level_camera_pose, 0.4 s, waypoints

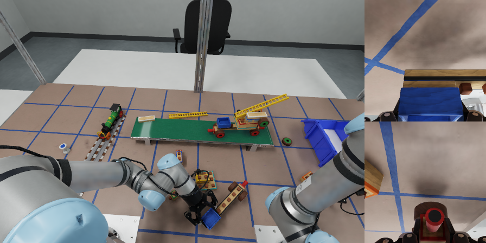R 603 828 331, -71 71 -3, 5 0 -100, 31. L 124 819 219, 57 69 -44, 74 -20 65, 64. Camera 897, 1 74 67, 100 -1 0
R651707333429571497505500400031 L531705305557569456574480565064

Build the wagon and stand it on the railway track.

R642675338431568476532498405000 L531705305557569456574480565024
